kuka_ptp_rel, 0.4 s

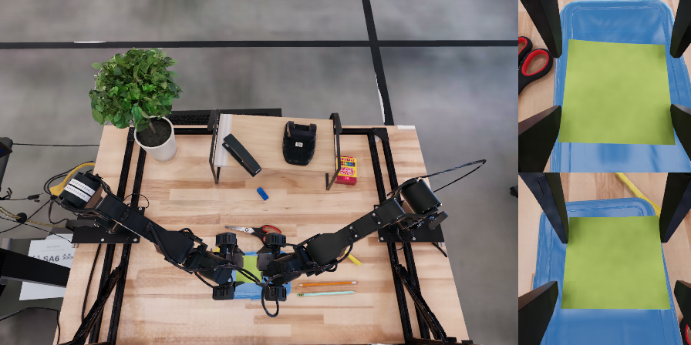R joints 25 111 75 -19 17 21, -156 1 107, 3 62 -78, 100 -3 1, 79. L joints -26 100 61 -16 -16 -21, -154 58 97, -1 -61 -79, -100 1 0, 74. Camera -291 14 1051, 42 -1 -91, -1 -100 1

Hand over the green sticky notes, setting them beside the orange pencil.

R: PTP_REL {A1 -0.37, A2 1.60, A3 0.36, A4 1.38, A5 -0.24, A6 -0.34}
R: GRIP(79.6)
L: GRIP(57.8)
